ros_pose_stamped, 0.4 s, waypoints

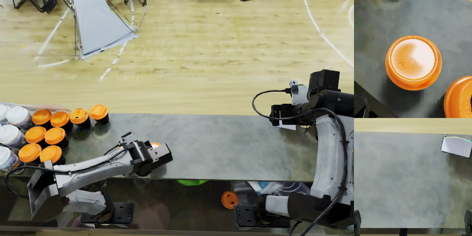R 270 -353 304, 46 0 -89, 1 -100 1, 98. L 195 205 144, 56 40 -73, 59 -81 2, 97. Camera -134 10 890, 56 3 -83, 2 -100 -2
right_pose: {position: {x: 0.2701, y: -0.3525, z: 0.3035}, orientation: {x: 0.972, y: 0.006, z: 0.236, w: 0.002}}
right_gripper: {position: 0.0982}
left_pose: {position: {x: 0.1953, y: 0.2052, z: 0.1442}, orientation: {x: -0.882, y: -0.293, z: -0.354, w: 0.107}}
left_gripper: {position: 0.0969}

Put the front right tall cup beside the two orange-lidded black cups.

right_pose: {position: {x: 0.2702, y: -0.3525, z: 0.3037}, orientation: {x: 0.971, y: 0.006, z: 0.237, w: 0.002}}
left_pose: {position: {x: 0.1889, y: 0.2813, z: 0.1553}, orientation: {x: -0.877, y: -0.310, z: -0.346, w: 0.121}}
left_gripper: {position: 0.0982}
